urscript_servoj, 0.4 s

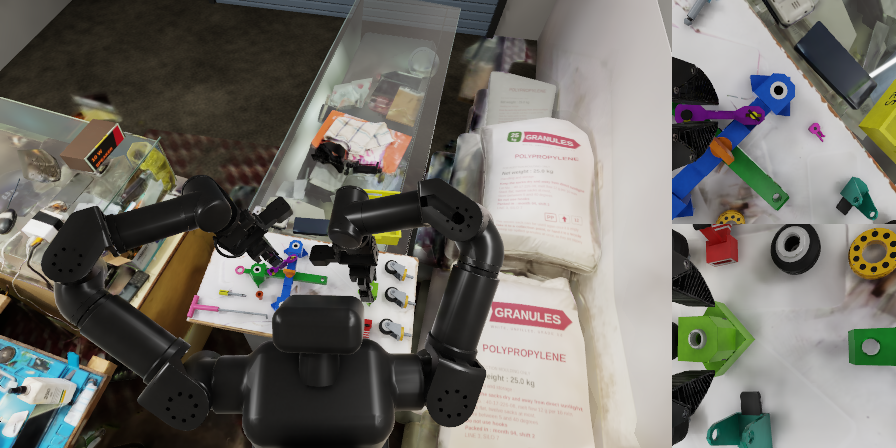R joints -134 -16 123 -116 -120 74 0, 305 -142 43, -5 -25 -97, 98 -19 0, 57. L joints -134 51 -117 -121 129 62 18, 374 126 101, 19 -27 -94, -81 -59 1, 15. Camera -159 -7 1091, 55 -3 -84, -2 -100 3
servoj([-2.3401, -0.2876, 2.1530, -2.0164, -2.0947, 1.2860, 0.0032]) # right
rq_move(117) # right
servoj([-2.3331, 0.8956, -2.0498, -2.1094, 2.2573, 1.0764, 0.3121]) # left
rq_move(219) # left

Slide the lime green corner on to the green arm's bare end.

servoj([-2.3550, -0.2695, 2.1911, -2.0290, -2.0973, 1.2456, 0.0017]) # right
rq_move(214) # right
rq_move(217) # left
